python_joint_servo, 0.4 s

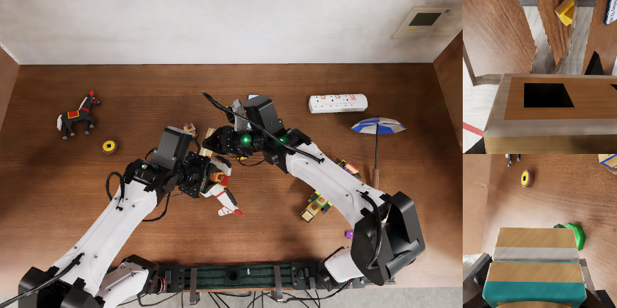R joints 31 95 69 -18 -37 42, 325 69 193, 18 82 -55, 18 -57 -80, 31. L joints -23 74 53 -39 28 -93, 251 57 157, 21 -59 -78, 83 -31 47, 31. Camera 14 29 860, 39 -2 -92, -2 -100 1
right.servo_j([0.543, 1.652, 1.201, -0.312, -0.651, 0.741])
right.gripper.move(0.031)
left.servo_j([-0.410, 1.291, 0.917, -0.685, 0.480, -1.615])
left.gripper.move(0.031)

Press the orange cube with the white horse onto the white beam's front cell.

right.servo_j([0.539, 1.737, 1.198, -0.229, -0.711, 0.691])
right.gripper.move(0.000)
left.servo_j([-0.414, 1.296, 0.923, -0.687, 0.490, -1.609])
left.gripper.move(0.000)
